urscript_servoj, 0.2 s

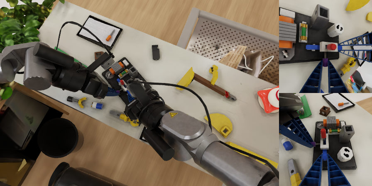R joints -90 -68 112 -113 -4 8 -8, 412 -58 44, 38 63 -68, 86 -51 0, 10. L joints -52 50 -52 -103 77 49 60, 401 2 38, 21 -62 -75, -44 -75 50, 11. Camera 228 -157 758, 27 10 -96, 35 -94 0
servoj([-1.5738, -1.1910, 1.9563, -1.9743, -0.0711, 0.1379, -0.1448]) # right
rq_move(230) # right
servoj([-0.9085, 0.8697, -0.9097, -1.7966, 1.3372, 0.8633, 1.0427]) # left
rq_move(226) # left

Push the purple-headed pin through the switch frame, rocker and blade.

rq_move(255) # right
servoj([-0.9332, 0.8385, -0.9120, -1.7460, 1.3499, 0.8704, 1.0652]) # left
rq_move(255) # left
